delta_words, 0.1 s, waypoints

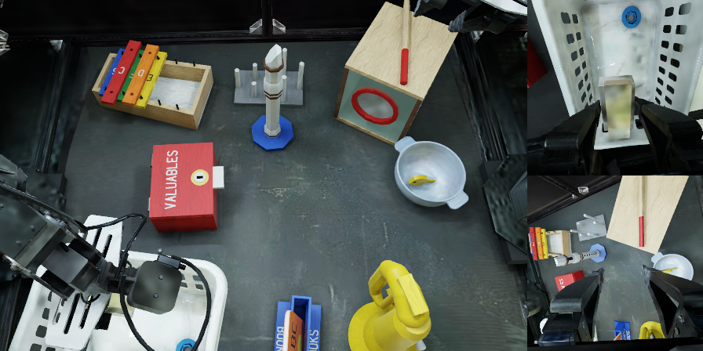R 222 439 449, -25 87 42, 92 35 -17, 45. L -208 621 132, 3 100 -3, -15 -2 -99, 38. Camera 770, 0 89 45, 100 1 0

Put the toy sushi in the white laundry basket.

R right 0 tipaway 0 L left 8 down 52 near 12 tipaway 2 cw 4 tipleft 2 close 38
